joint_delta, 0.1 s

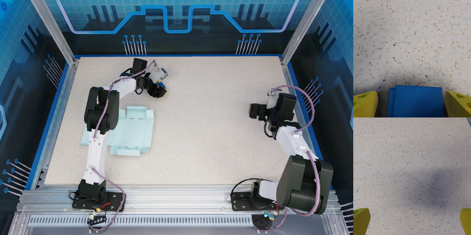R joints -15 73 39 -7 -7 -6, 354 -369 118, 76 -5 -65, -7 -100 0, 89. L joints -11 139 104 -19 26 31, 549 89 17, 40 -56 -72, -81 -58 0, 65. Camera -164 1 940, 50 0 -87, 0 -100 0

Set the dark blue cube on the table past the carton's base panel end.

R500500500500500500501 L501498494497500495499
